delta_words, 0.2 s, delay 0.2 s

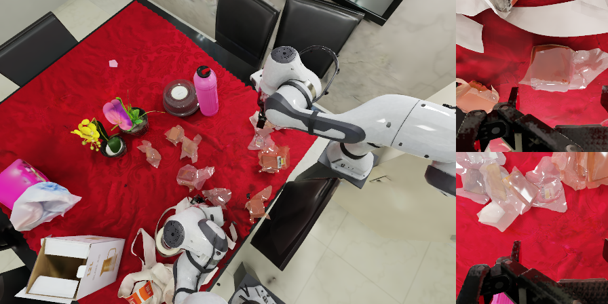R 140 789 418, -2 100 -3, -27 -3 -96, 87. L -57 903 71, 24 93 28, -77 1 64, 87. Camera 1022, 0 95 32, 100 0 0

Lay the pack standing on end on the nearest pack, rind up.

R right 44 up 14 away 24 tipaway 1 tipright 1 open 1 L right 2 down 7 away 1 cw 1
